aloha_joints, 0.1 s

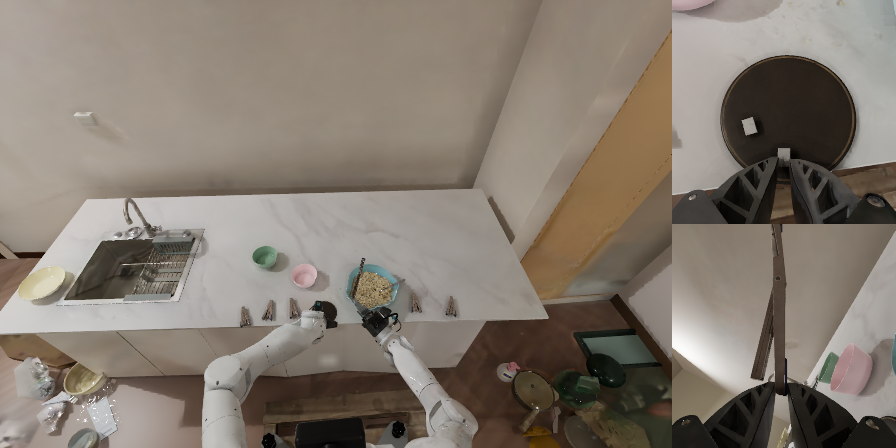R joints -61 -60 45 -57 108 4 43, 591 -114 135, 77 59 23, 40 -16 -90, 7. L joints 20 -71 2 -69 -112 27 45, 573 21 18, 51 -11 -85, -20 -98 1, 7. Camera -65 -10 1250, 69 -4 -72, -8 -100 -2
[0.352, -1.232, 0.042, -1.201, -1.956, 0.468, 0.791, 0.10, -1.061, -1.045, 0.786, -1.000, 1.888, 0.076, 0.752, 0.10]

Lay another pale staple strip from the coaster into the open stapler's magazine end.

[0.312, -1.200, 0.016, -1.268, -1.999, 0.505, 0.842, 0.03, -1.061, -1.045, 0.786, -1.000, 1.888, 0.076, 0.752, 0.00]
